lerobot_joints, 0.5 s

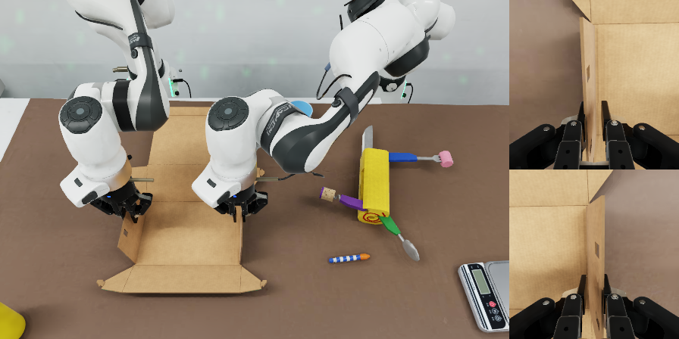R joints 13 15 -8 -111 2 127 7, 605 -327 79, 1 0 -100, 0 -100 0, 19. L joints -23 54 -40 -54 34 99 -51, 600 -72 82, 0 2 -100, -1 -100 -2, 18. Camera 1064 -33 896, -59 -1 -81, -1 100 0
{"right_j1.pos": 13.4, "right_j2.pos": 14.5, "right_j3.pos": -7.7, "right_j4.pos": -111.2, "right_j5.pos": 2.1, "right_j6.pos": 126.9, "right_j7.pos": 6.7, "right_grip.pos": 21, "left_j1.pos": -23.0, "left_j2.pos": 54.0, "left_j3.pos": -39.7, "left_j4.pos": -54.2, "left_j5.pos": 33.6, "left_j6.pos": 98.8, "left_j7.pos": -51.1, "left_grip.pos": 20}

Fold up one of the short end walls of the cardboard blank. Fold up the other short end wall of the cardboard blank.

{"right_j1.pos": 15.6, "right_j2.pos": 14.8, "right_j3.pos": -7.5, "right_j4.pos": -109.8, "right_j5.pos": -2.3, "right_j6.pos": 124.2, "right_j7.pos": 11.4, "right_grip.pos": 0, "left_j1.pos": -29.3, "left_j2.pos": 59.0, "left_j3.pos": -37.1, "left_j4.pos": -42.8, "left_j5.pos": 35.0, "left_j6.pos": 92.3, "left_j7.pos": -49.9, "left_grip.pos": 0}
